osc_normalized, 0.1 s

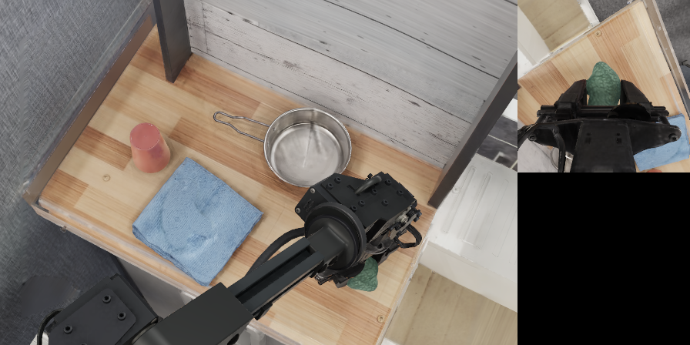R 280 -88 71, -1 1 -100, -88 48 2, 36. Camera 71 -97 766, 33 19 -93, 49 -87 0

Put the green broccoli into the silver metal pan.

[0.002, 0.000, 0.002, 0.000, 0.000, 0.000, 1.00]
